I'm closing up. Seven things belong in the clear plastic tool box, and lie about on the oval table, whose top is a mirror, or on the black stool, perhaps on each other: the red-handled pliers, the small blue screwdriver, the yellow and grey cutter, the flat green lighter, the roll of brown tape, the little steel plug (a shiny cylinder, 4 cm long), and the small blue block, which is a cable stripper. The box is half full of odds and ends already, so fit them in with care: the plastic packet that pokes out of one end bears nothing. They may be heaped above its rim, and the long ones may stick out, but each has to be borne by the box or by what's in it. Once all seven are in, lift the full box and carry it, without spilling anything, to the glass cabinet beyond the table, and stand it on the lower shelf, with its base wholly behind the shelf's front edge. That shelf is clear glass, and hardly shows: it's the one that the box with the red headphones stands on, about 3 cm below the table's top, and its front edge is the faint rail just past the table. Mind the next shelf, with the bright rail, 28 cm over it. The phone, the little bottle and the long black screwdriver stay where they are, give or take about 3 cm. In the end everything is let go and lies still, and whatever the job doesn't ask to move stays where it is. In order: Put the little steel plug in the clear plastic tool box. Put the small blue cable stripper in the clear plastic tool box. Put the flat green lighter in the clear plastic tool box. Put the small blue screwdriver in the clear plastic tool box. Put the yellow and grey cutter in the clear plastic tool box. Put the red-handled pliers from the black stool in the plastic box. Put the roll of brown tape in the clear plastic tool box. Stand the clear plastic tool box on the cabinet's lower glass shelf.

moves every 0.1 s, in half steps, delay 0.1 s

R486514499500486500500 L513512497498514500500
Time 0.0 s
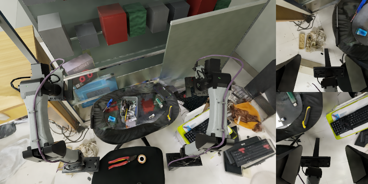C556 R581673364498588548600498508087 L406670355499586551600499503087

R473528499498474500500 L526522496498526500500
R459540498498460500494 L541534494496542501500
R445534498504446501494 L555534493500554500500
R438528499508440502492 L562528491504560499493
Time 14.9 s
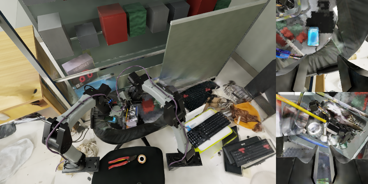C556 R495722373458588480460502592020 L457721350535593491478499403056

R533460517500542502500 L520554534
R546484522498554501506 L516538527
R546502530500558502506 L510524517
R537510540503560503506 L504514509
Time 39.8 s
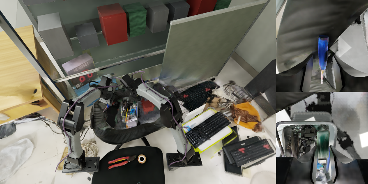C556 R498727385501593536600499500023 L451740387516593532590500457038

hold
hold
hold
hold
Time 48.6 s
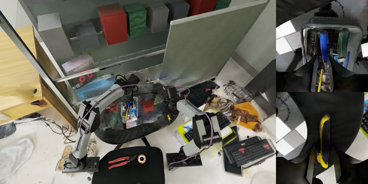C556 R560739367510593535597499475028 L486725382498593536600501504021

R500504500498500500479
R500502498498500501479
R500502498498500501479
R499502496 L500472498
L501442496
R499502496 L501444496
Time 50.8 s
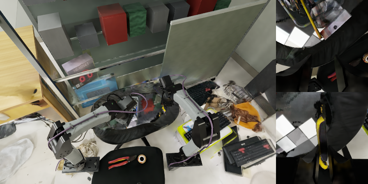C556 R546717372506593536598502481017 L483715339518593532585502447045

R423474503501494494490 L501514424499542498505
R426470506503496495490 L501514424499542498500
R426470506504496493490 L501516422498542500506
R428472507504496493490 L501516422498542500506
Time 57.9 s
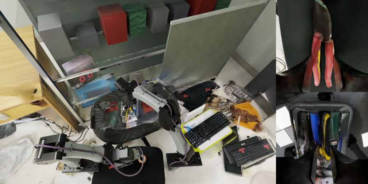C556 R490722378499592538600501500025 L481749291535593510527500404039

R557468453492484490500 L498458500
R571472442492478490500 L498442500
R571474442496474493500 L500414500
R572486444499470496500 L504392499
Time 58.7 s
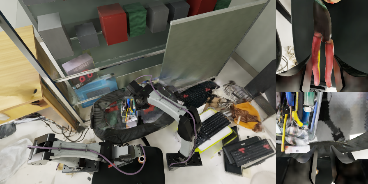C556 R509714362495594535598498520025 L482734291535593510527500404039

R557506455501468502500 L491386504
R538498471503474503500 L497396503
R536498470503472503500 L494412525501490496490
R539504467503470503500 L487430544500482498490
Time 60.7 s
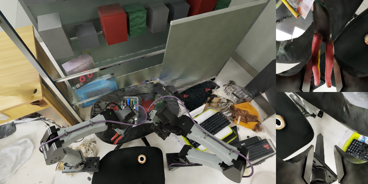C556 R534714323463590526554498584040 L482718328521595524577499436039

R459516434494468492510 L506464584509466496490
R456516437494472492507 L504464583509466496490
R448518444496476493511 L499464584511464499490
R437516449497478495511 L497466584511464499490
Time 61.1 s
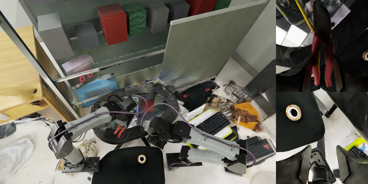C556 R528714311459590515534499594052 L483718340517595528587499450039

R426510450499476498507 L497464584508464500490
R419512455502478500511 L493466583508462502490
R412508457503478505511 L492466582508462502490
R406504456504478509507 L491468578505462503490
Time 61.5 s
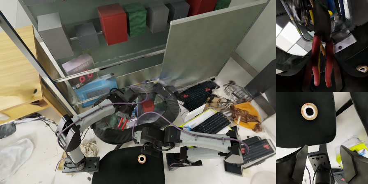C556 R521719301462592505516501599068 L485718352513594531594499466039

R420526465504484509500 L487468577505462503490
R436546476504490509500 L486468573505464503490
R453558484502496507500 L482470563505468503490
R466564487 L483470551505472505490
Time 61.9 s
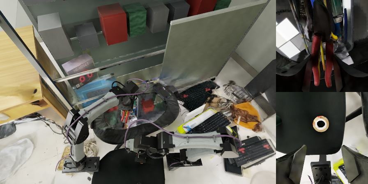C556 R512723295458591501504501600071 L486718364508594534598498482039

R471546493 L483470535505480505490
R474538496 L484470531505482505490
R478536497 L482470529505484505490
R486542497 L482468531505484505490
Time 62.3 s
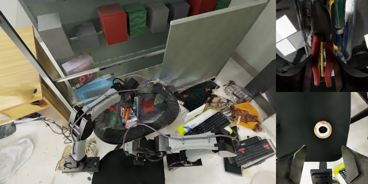C556 R510729294457590500502501600071 L486718369504594534600498491039

R488540497 L480470530505484505490
R488536499503504497500 L481470526505486505490
R488532499502504499500 L481470524505488505490
R490532499503504497500 L481470524505488505490
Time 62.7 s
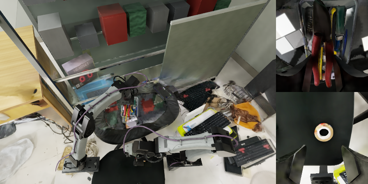C556 R510733293457590500502501600071 L486718373503594534600498497039

R492534498503504497500 L481470524505488505490
R492530500503504497500 L481472520505490505490
R494524500503504497500 L480472514505492505490
R494518500503506497500 L479472509505494505490
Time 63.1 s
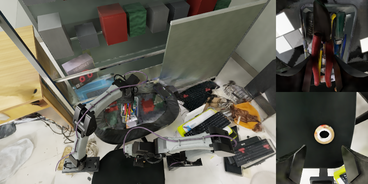C556 R509735293456590499502501600071 L486717375502594534600498500039

R494516500503506497500 L481472510505494505490
R496518501503506495500 L481472510505496505490
R496518501503504495500 L481470510505496505490
R498514501503504495500 L483474508505496505490
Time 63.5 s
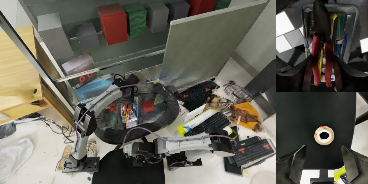C556 R509736293457590500502501600071 L486717375501594534600499502039

R498508501 L488484505503498505490
L492494500
L497498497
hold
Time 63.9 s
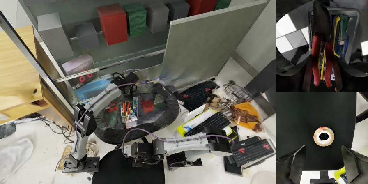C556 R509738293458591502504500600071 L484714376498593536600501503039

hold
hold
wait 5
R488518499499500506500 L508520508505502497490
R475538500499500512500 L515540516508504494490
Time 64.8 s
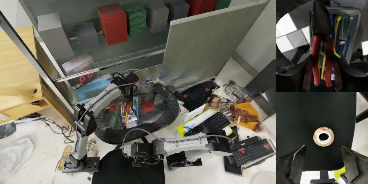C556 R508738293458591502504499600071 L484714376498593536600501503039

R485556500500500508500 L512554511505504495490
R496558499499500504500 L503554503502504499490
R498540500500500502500 L502534500
R498528500500500502500 L500522498502504499490
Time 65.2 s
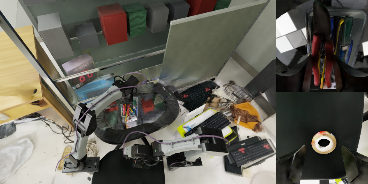C556 R509747293459591502504499600071 L484722376497593535600502503039

R496514499 L500510498
R498506500
hold
hold
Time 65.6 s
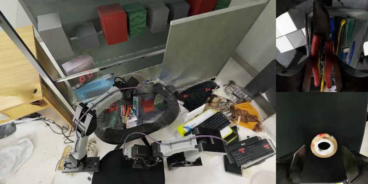C556 R509749293458591502504499600071 L484724376497594535600502503039

hold
L502494499
L502494499500500498514
L502494499500500498508
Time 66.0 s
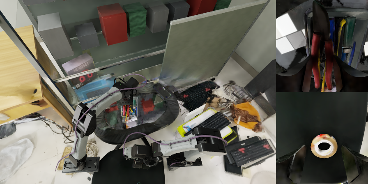C556 R509749293458591502504499600071 L484725376498593536600502502039

L502496499500500498507
L499496496
L498498493
L498500493
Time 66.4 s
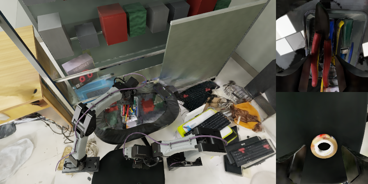C556 R509749293457590502504499600071 L484724377499593537600501502046

L498502493
R502500499499500498460 L498504493
R502500500499500498460 L498504493
R504504499499500498460 L498504493
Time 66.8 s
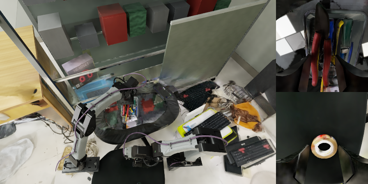C556 R508749293457590502504500600053 L484724377499593538600500502046

R504504499499500498460 L497504495
R504504499499500498460 L497504495
R504502499499500498460 L499502496
R504502501 L499476496
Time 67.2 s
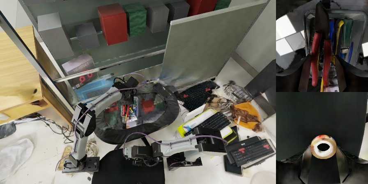C556 R508749293457590502504499600048 L484724377499593538600501502046

R504502501 L499448498
R504502501 L475430500513504505500
L453424505527508509500
L454450503524506510500
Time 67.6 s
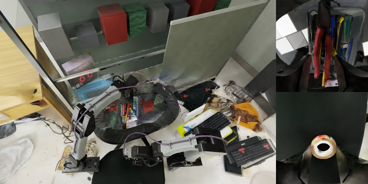C556 R508749293457590502504499600048 L482718375498593538600502501046

R502472500 L441464512531508514492
R502442499 L436478525541508517492
R500438500 L444492527535506515495
R496414499 L449480537538504512495
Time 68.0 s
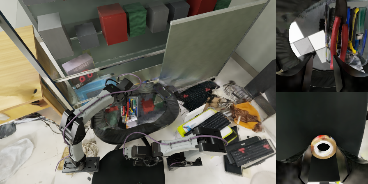C556 R510748293460592502504499600048 L473714370494589546600508496039

R492398500 L459470547544504507495
R492384498 L448474541543504509500
R494404499 L462474538537502507500
R501406502 L463468542540502506495
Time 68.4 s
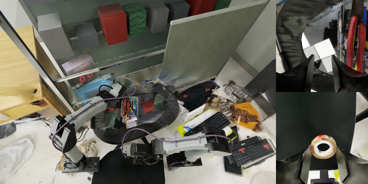C556 R508736293458591502504499600048 L465714370492582557599513495034

R509406506 L459470541542502504495
R504390507 L446472534544502507500
R500402506 L460468537538500504500
R502424533 L463462542543500503500
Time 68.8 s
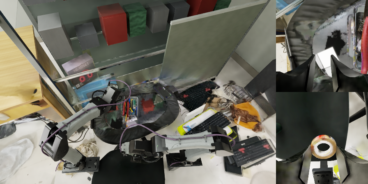C556 R507724294459591503505499600048 L457713370492574567598517494030

R504442559 L459462541545500501500
R497444578 L444468533547498504500
R491452551501490504490 L460462537539498502500
R487466550501484504490 L471456540537498499493
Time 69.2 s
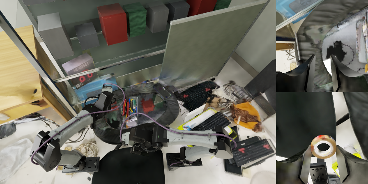C556 R507717304459591505510500599048 L449713370492565576598519495030

R488478557500484502490 L475458541537498499493
R482478578499488504490 L465466530535498499495
R480474563500488506490 L472466530531498500500
R479474559502486507490 L486462531527498499500
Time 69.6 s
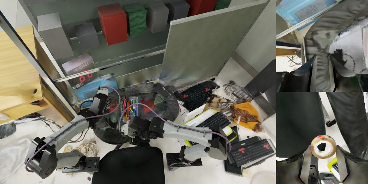C556 R506717314461592504510500600048 L444712371492556582598519497023

R478472563502484507490 L500464533521500497500
R476474580500486508490 L503472528517498498500
R479476565500488506490 L502476525515498498500
R480476561500486506490 L500476523513498497500
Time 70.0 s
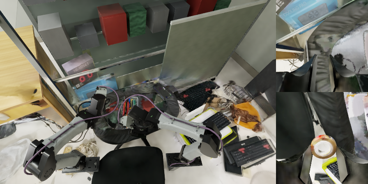C556 R504717326461592503509500600048 L443710372492552585598519497023

R478474563500486506490 L500478523513498497500
R474474578500486508490 L499480518511498499500
R483476566502490507490 L500484515509498498500
R484478562502488507490 L499490510506498500500
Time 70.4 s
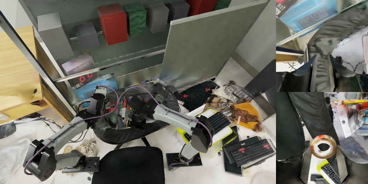C556 R501717338461592502507501600048 L443708374493549587598519498023

R482476563500488506490 L498494508
R476474580500488506490 L497500503
R483478568500490506490
R486480563500490506490 L500504500
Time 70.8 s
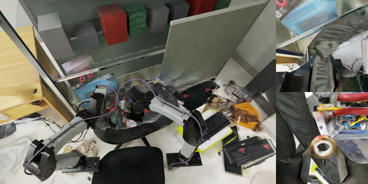C556 R499716350460592503506500600048 L443706375492547588598518499023

R485480560499488504490 L500506500
R480478578499490506490 L500506498
R484480562499492504490 L500506498
R489484559499492504490 L500504498
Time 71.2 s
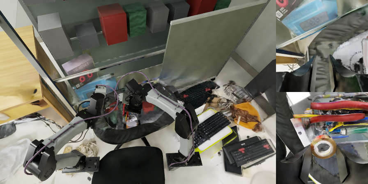C556 R496716362459591503505499600048 L443706375492547588598518500023

R490482555497490503490 L500504498
R486480564499490504490 L500504498
R491484562497492503490
R495486544495492503490
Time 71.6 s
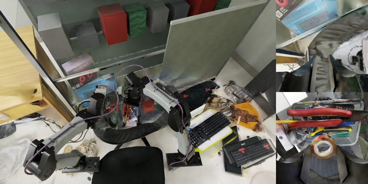C556 R494715373458591503505499600048 L443707375492547588598518499023

R497488530495492503490
R498488522495492503490
R498486516495492503490
R499486514497492503490
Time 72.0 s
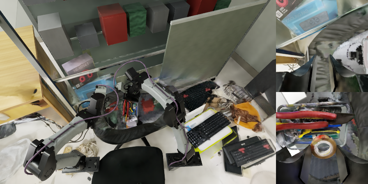C556 R493715380458591502504499600048 L443707375492547588598518499023

R499488512497494503490
R499490510498494501490
R499490514497494503490
R499490514497494503490
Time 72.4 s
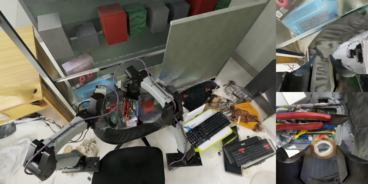C556 R492715383459591502503499600048 L443707375492547588598518499023

R500490508495494503490
R502490500495494503490
R501490494495494503490
R502490492497496503490
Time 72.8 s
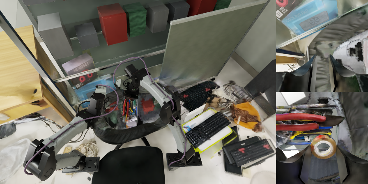C556 R492715385459591502503499600048 L443707375492547588598519499023

R501490494497496503490
R501488496
R501490496
R500490500
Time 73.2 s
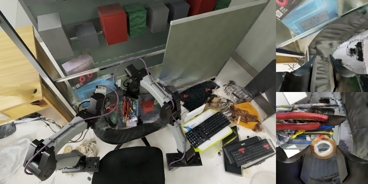C556 R492715384458591500502500600048 L443707375492547588598519499023

hold
hold
hold
R500504500
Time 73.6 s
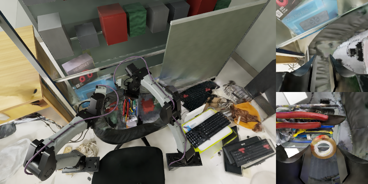C556 R492713384457590500501501600048 L443707375492547588598519499023

hold
hold
hold
R497518512505500503490
R495532521509500506490
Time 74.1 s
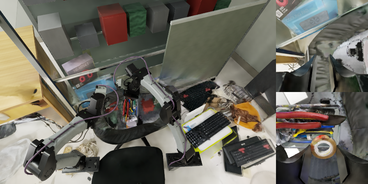C556 R492714384457590499501501600048 L443707375492547588598519499023

R499546520507500504490
R498532522511500507490
R493512521514500510490
R495504513512500509490
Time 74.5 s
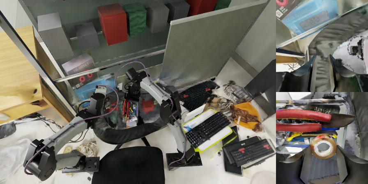C556 R494726384461592495501506600048 L443707375492547588598519499023

R493490511512500509490
R496478507513500507490
R496474507511500507490
R496474507511500507490
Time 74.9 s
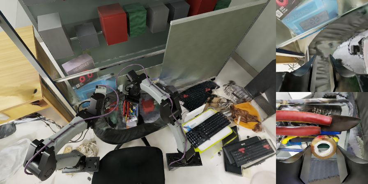C556 R494729384460592495501506600048 L443707375492547588598519499023

R496474507511500507490
R496474507511500507490
R496474507511500507490
R496474507511500505490
R496474507509500504514
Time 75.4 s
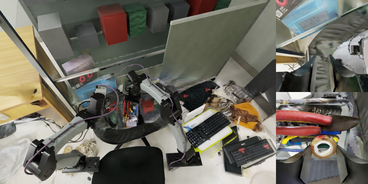C556 R494729384460591495501505600048 L443707375492547588598519499023

R496474507509500504508
R499478506507500504507
R499486504
R500496502
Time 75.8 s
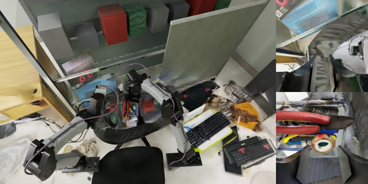C556 R494726385457590499501502600056 L443707375492547588598519499023

R502506500
R502508499
R502508499
R502508499
R502476500
R502446500
R502446500
R528452488495514495500
